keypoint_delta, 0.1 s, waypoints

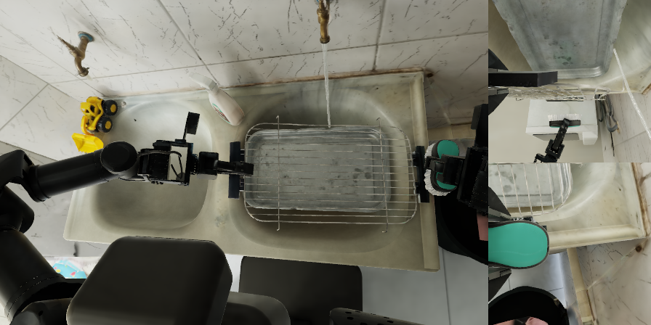R 241 750 196, -3 91 42, 97 12 -20, 49. L -205 692 202, 88 47 -5, 46 -88 -10, 14. Camera 867, -28 91 29, 96 29 0

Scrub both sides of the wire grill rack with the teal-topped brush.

R526498498555508486463494506 L501459507493511503507486501
